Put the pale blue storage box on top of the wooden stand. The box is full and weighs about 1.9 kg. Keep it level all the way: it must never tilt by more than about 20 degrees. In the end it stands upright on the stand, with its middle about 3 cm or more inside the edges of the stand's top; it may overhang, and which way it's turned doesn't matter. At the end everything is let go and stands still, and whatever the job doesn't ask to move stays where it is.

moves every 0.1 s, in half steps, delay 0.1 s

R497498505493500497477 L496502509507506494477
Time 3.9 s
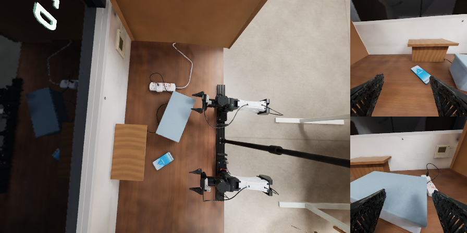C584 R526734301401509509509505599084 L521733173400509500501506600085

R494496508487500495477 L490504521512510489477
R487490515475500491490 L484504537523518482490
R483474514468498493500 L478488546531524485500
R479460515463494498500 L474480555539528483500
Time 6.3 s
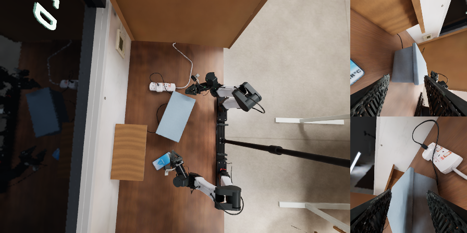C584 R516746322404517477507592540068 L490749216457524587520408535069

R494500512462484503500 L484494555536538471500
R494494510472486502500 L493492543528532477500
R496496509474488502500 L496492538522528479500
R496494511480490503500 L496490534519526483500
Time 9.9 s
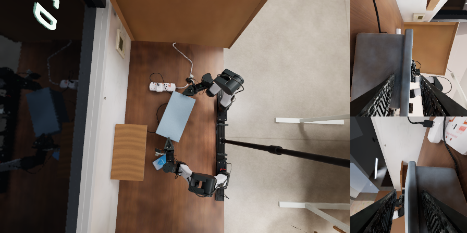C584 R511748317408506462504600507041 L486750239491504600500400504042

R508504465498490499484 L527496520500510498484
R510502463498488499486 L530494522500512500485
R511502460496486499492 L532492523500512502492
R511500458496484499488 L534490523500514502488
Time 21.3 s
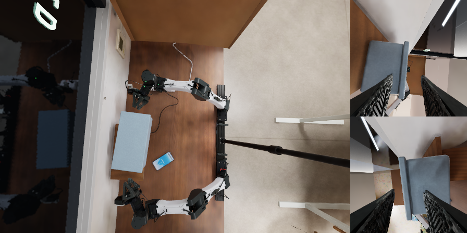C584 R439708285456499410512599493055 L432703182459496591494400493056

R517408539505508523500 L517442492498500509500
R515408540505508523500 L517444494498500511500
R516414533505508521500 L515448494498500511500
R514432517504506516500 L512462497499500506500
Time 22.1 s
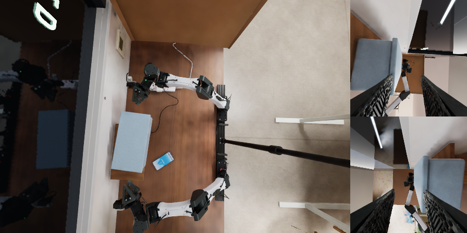C584 R442694290453496412500600496055 L434695181459495591498400493056

R496520499 L498508499
R496520499 L498508499
R496520499 L498510499
R496520499 L498510499
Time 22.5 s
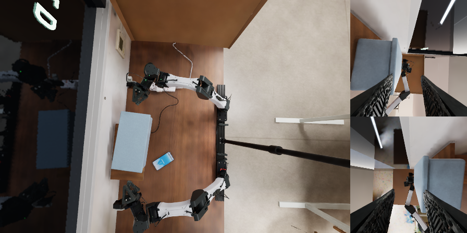C584 R442693290453496412500600496055 L434695181459494591499400493056

R496518499 L498510500
R496518499 L498510500
R496518501 L498510500
R496518501 L498510500
R496518501 L498510500
R496514501 L498510500
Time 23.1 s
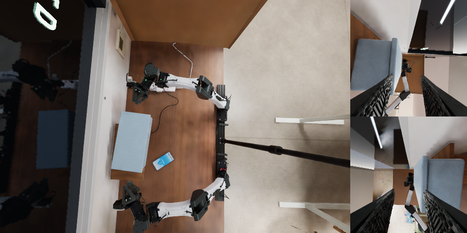C584 R442695290453496412501600495055 L434695181459494591499400493056

R498506500 L498508500
L498506500
L498506500
L498506500
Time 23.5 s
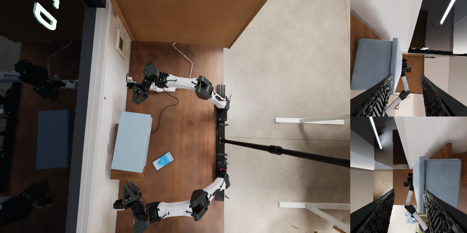C584 R442696290453496412502600495055 L434695181459494591498400493056

L498504500
L498504500
L498504500
L498504500
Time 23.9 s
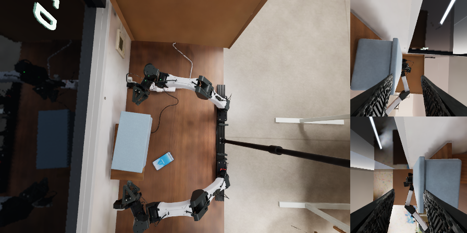C584 R442696290453496412502600495055 L434695181459494591498400493056

L498504500
L498504500
L498504500
L498504500
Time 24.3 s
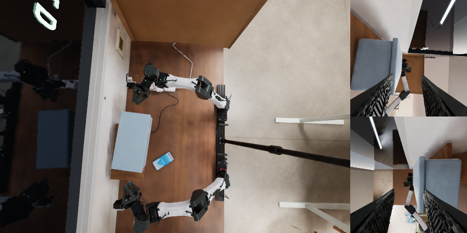C584 R442696290453496412502600495055 L434695181459494591498400493056

hold
hold
hold
hold
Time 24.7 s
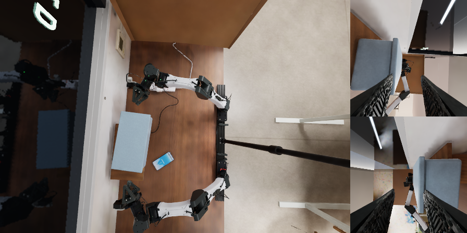C584 R442696290453496412502600495055 L434695181459494591498400493056

done
